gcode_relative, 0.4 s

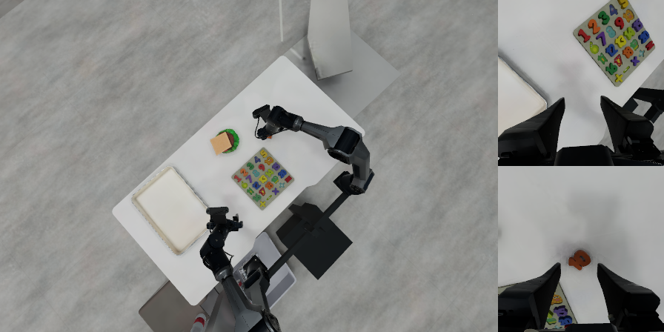R 426 -177 42, 0 0 -100, -25 -97 0, 59. L 256 222 109, 13 -33 -94, -60 -78 19, 60. Camera 290 79 943, 9 -8 -99, -66 -75 0

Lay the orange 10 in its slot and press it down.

T1 G91 G1 X0.0 Y0.0 Z0.0 A0.0 B0.0 C0.0 S60.4
T2 G91 G1 X-17.1 Y28.1 Z8.5 A-3.8 B1.3 C6.6 S60.3
